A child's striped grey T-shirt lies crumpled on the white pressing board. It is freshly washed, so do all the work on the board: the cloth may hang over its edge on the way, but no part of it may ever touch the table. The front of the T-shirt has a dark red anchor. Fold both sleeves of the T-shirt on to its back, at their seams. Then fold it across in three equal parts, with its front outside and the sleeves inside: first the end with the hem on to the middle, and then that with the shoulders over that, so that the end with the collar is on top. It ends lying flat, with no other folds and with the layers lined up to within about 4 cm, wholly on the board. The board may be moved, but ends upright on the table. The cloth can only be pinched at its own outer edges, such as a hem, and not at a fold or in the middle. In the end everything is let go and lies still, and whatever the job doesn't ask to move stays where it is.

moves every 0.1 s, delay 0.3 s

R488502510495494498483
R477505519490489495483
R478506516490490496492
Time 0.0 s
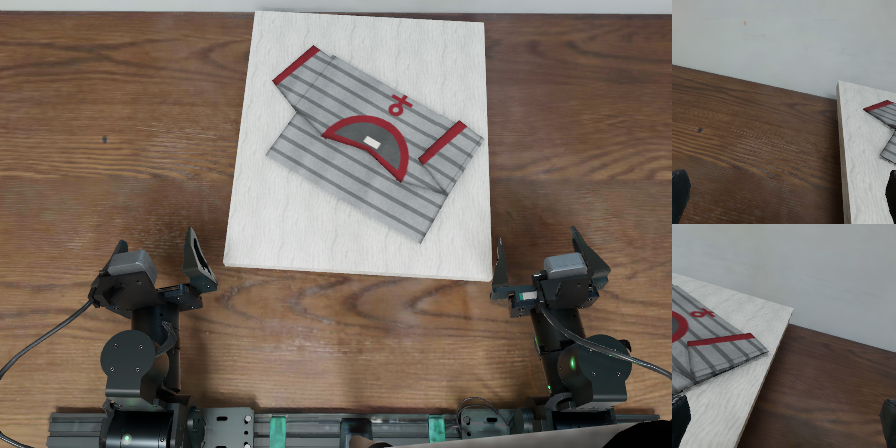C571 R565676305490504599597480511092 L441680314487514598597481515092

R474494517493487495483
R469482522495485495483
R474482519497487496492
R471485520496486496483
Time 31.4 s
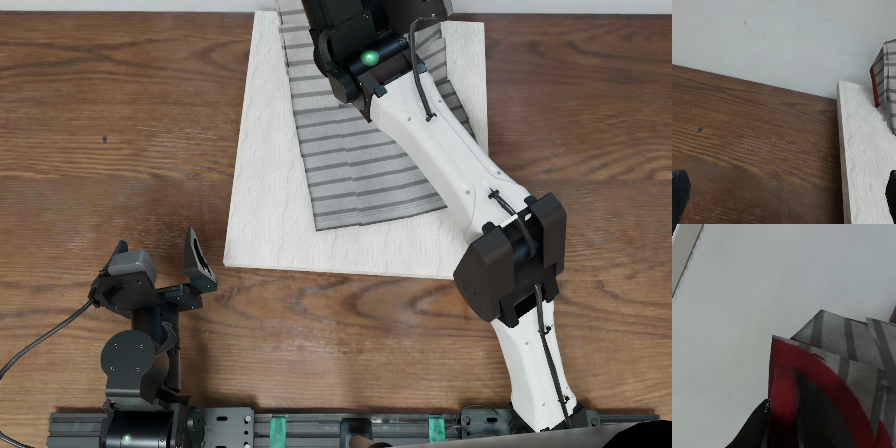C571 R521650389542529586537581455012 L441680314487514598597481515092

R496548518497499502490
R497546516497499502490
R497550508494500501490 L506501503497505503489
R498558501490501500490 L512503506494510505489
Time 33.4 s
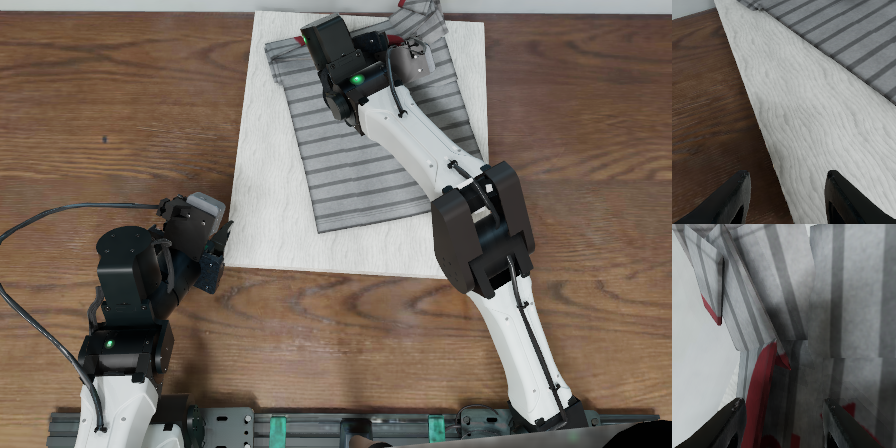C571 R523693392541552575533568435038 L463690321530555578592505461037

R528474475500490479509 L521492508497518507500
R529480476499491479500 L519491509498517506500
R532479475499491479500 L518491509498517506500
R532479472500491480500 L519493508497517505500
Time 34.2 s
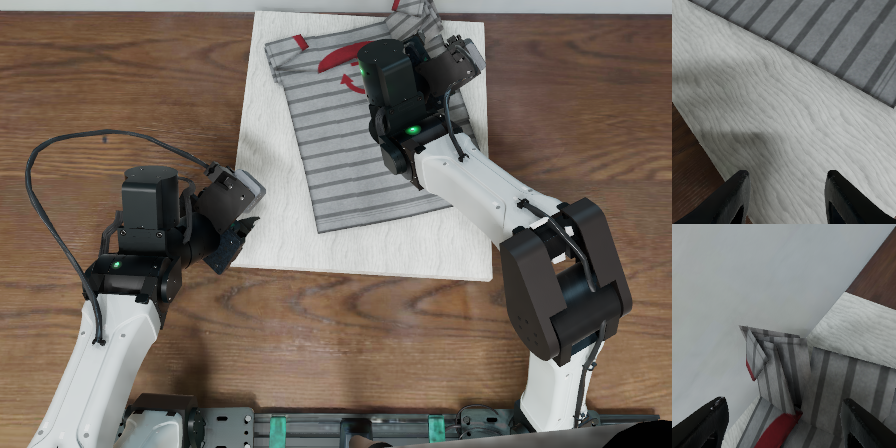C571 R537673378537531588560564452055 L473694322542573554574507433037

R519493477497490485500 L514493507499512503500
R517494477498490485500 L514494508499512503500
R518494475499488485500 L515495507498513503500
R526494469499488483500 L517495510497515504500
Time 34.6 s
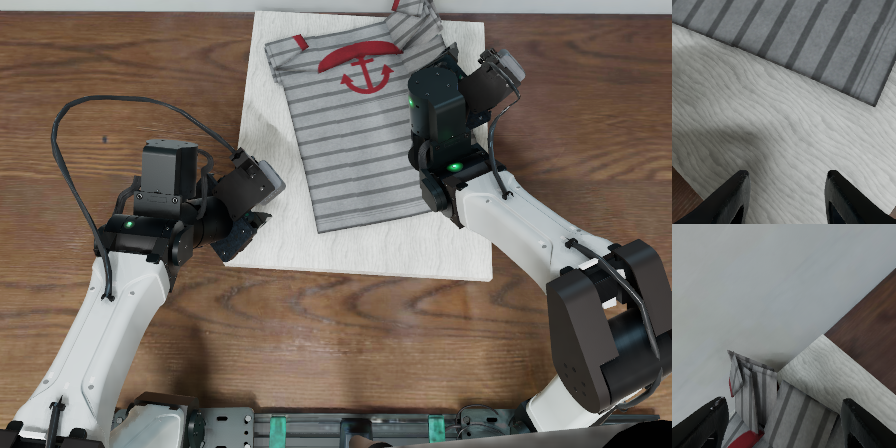C571 R548667369535523591572555458055 L478695323543580542563506423037

R517493478499490486500 L514495508498512502500
R515493478499489486500 L514495508499512503500
R516496476498488485500 L515496507497513503500
R523494470499488483500 L517496509496514504500
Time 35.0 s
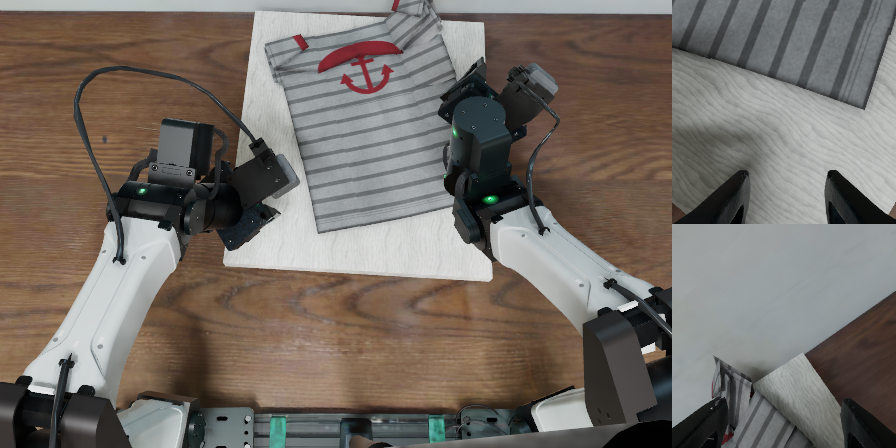C571 R555664362531518593580548464055 L481695323543584533555504417037

R513493479500489487500 L513496509499511503500
R511495479500488487500 L513497509499511503500
R514498476499487485500 L513498508497512504500
R520496471500487484500 L515499510496514505500
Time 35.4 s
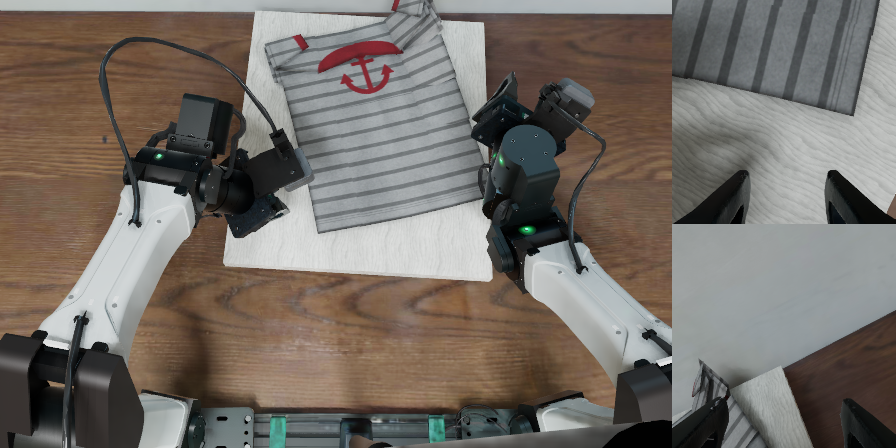C571 R565659353527511595588537470055 L485696324543588521544500410037

R510495479500488487500 L511499508498511504500
R505498481499487488500 L511499508499511503500
R505503482498487488500 L510499507498510503500
R508504481498488488500 L511500508498510503500
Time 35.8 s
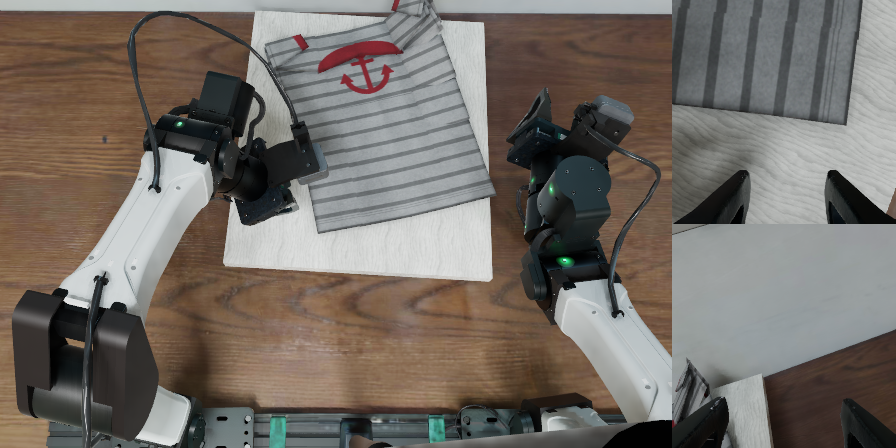C571 R573656346523507597593527475055 L488696324541591512535496406037

R504504484498488490500 L510500507499509503500
R499507486497489491500 L508499507499508502500
R497509488497490493500 L507499506499507502500
R495509492497491494500 L506500505500505501500
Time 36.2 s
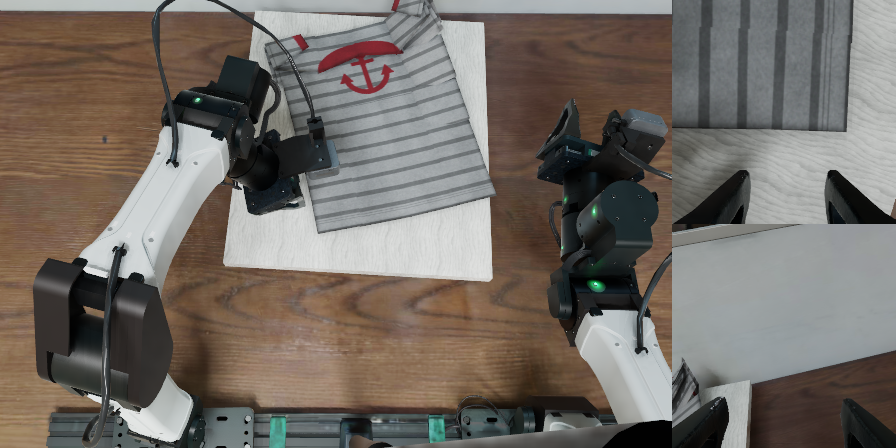C571 R580652339517502598597517483055 L490697326537593504525494403037

R493511495497493496500 L508500504499506502500
R491513497496494498500 L509500505498507502500
R492513497496495499500 L511501507497509503500
R494512497497496499500 L510502507497509503500
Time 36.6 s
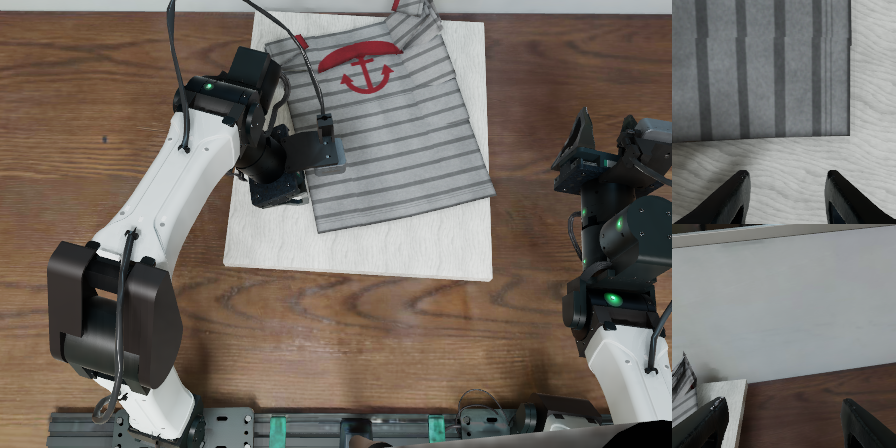C571 R582650336512500599599511488055 L491697326535594500520492402037

R494512497497497499500 L511502507497509503500
R496510498497497499500 L508501505499507502500
R497505499 L506501504500505501500
R498502499 L503500502500503500500
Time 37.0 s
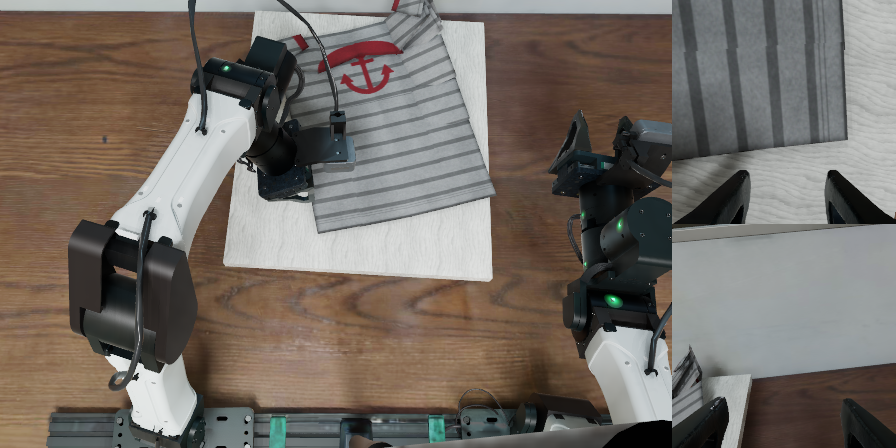C571 R580652336509501600599510491055 L493697327531595493514488402037

L503500503
L503500502
L503500502
L503500501
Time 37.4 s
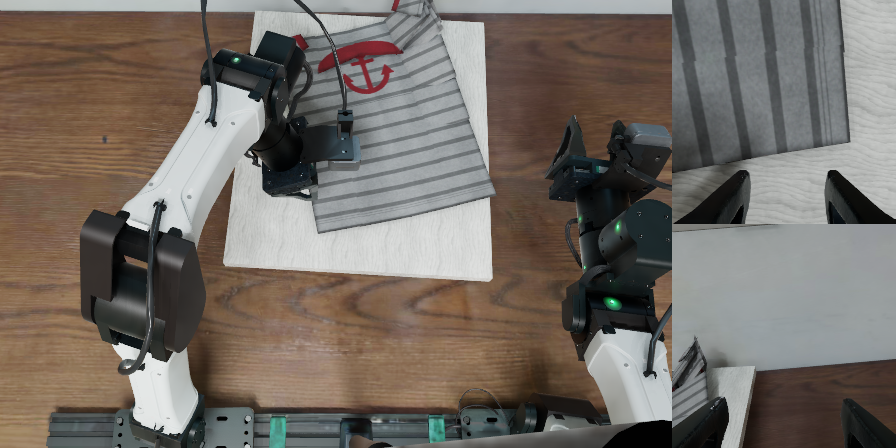C571 R579653335507503600599510493055 L494697327530595491510488401037

L502500500
L502500500
hold
hold
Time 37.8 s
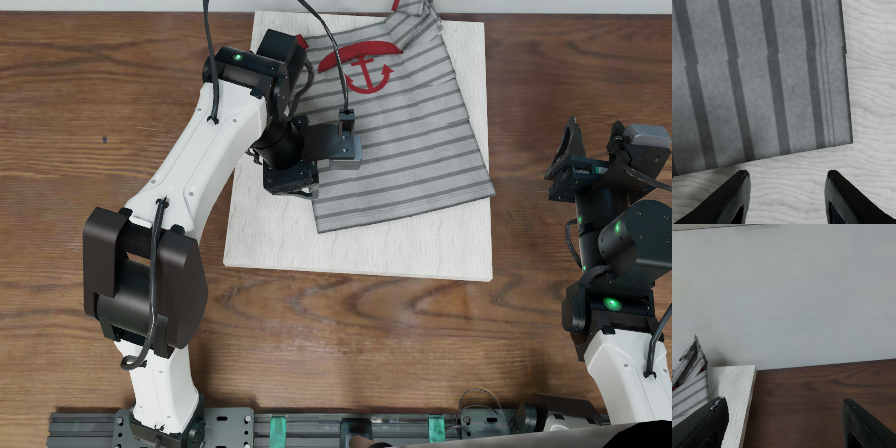C571 R579653335507503600599509493055 L495697328530595491509488401037

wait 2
L502501498
L504502496500499500500
L506503494
L505505491499497500500
L504506490499496500500
L503504488499495500500
L503500489500495500500
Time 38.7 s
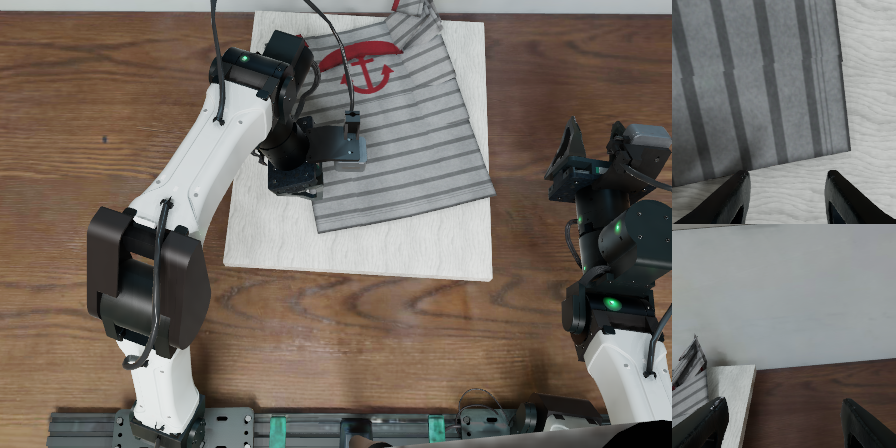C571 R579653335507503600599509493055 L496697328529595491508488401037

L503497489501495500500
L503495489501495499500
L502496489501495499500
L502497489501495499500
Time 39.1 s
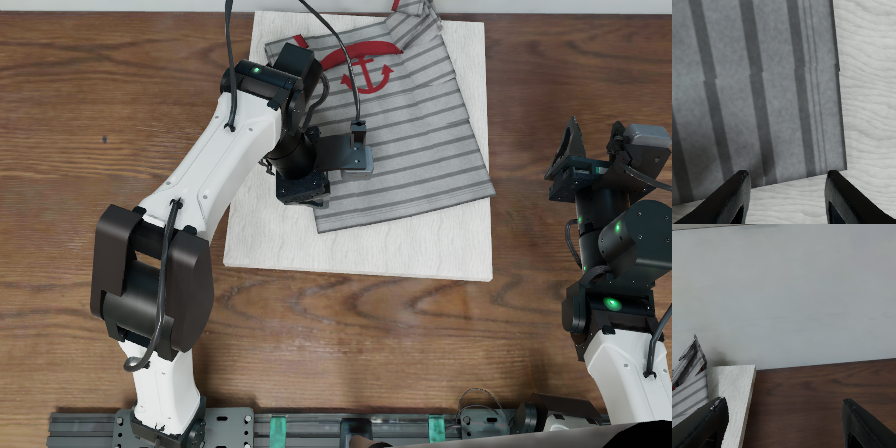C571 R579653335507503600599509493055 L498701325529595489510486401037

L503497489501495500500
L503496489501495500500
L503496489502495500500
L502497490502495500500
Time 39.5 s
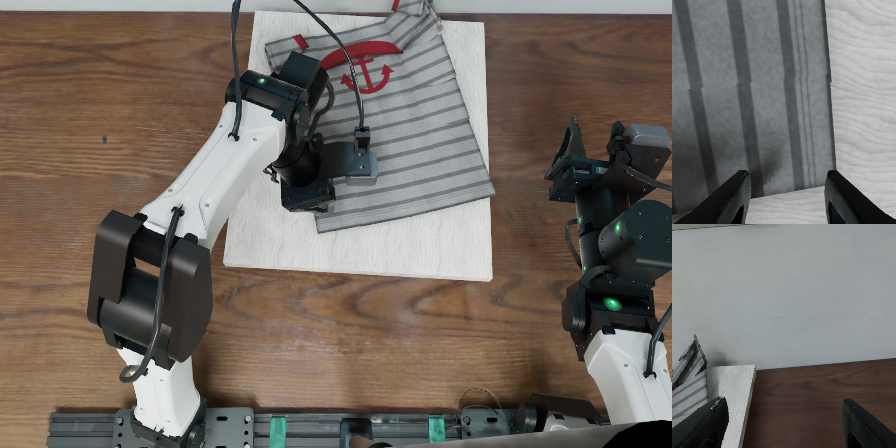C571 R579653335507503600599509493055 L500702323529595490512486402037

L501497490501495500500
L500498490501495500500
L500499491501495500500
L501499490502496500500
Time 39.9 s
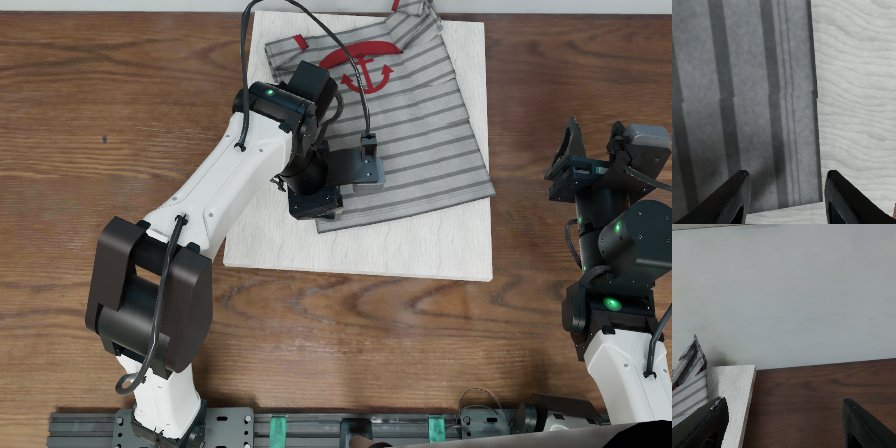C571 R579653335507503600599509493055 L503703321530595491514486402037

L501499490502496500500
L501499490501495500500
L500499491501495500500
L499499492501495501500
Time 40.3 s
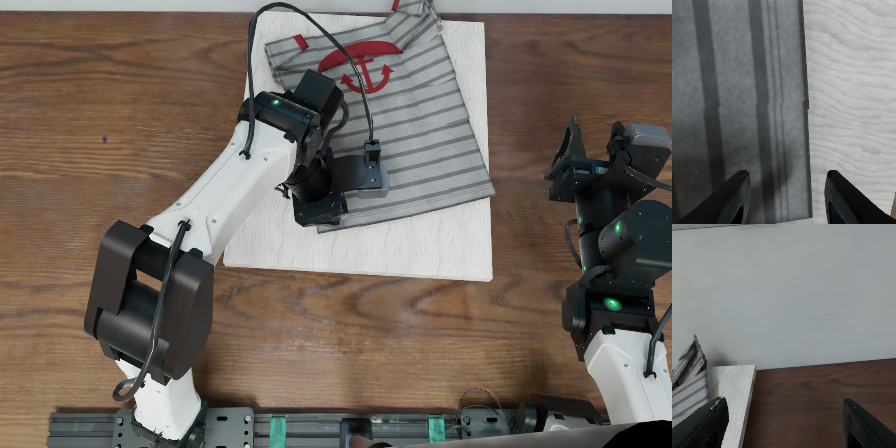C571 R579653335507503600599509493055 L504705319530595491516486402037

L498500493502496501500
L497502495502497500500
L495501496502497500500
L495502496502497501500
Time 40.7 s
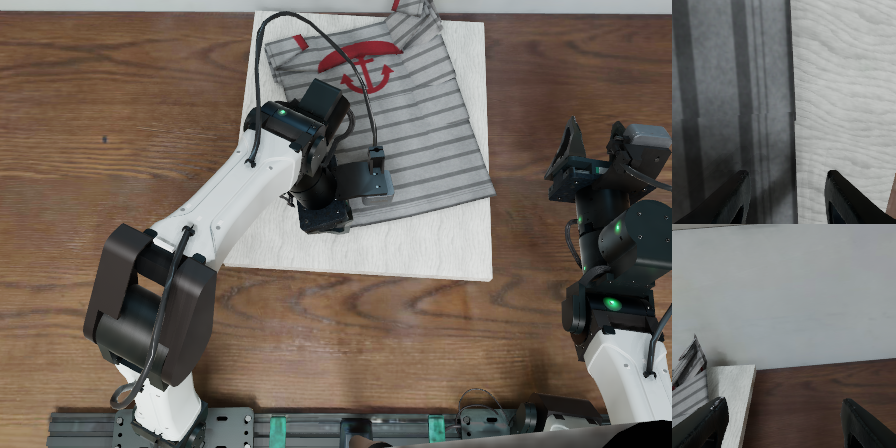C571 R579653335507503600599509493055 L506706317530595491518486403037

L495503497502497501500
L495502496
L494504496
L494506496
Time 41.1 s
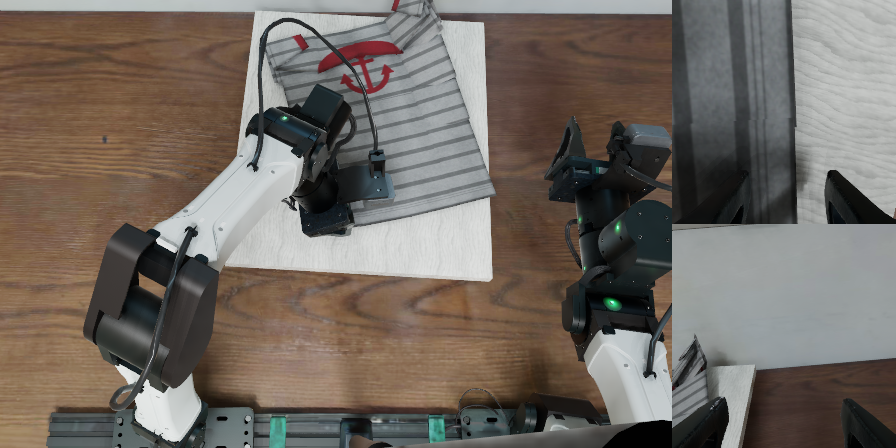C571 R579653335507503600599509493055 L506708317531595492518486403037

L500500500500500500500
hold
hold
hold
